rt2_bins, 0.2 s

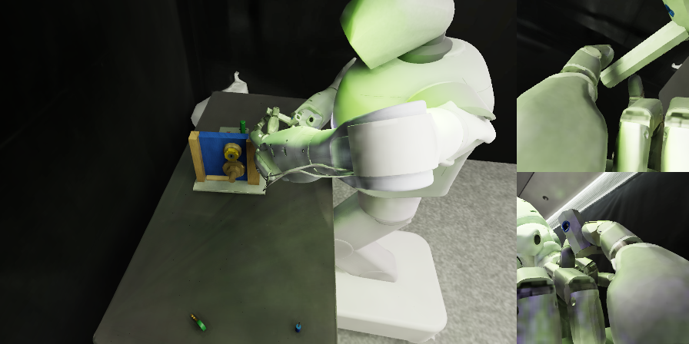R 297 -16 284, -5 44 90, -8 -90 44, 19, tips -48 -77 197, -47 -104 196, -29 -73 101, -9 -76 96, 11 -84 87. L 359 -9 316, -34 -92 18, 42 -32 -85, 32, tips -46 76 196, -45 116 195, -23 80 98, -2 81 92, 15 86 84. Camera 364 727 826, 4 -70 -72, -100 -5 0

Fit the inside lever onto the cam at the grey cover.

0 128 128 128 128 128 128 255 128 128 128 128 128 128 128 128 128 128 128 128 128 128 128 130 135 127 128 128 128 163 128 128 128 128 128 128 128 128 128 128 128 128 128 128 128
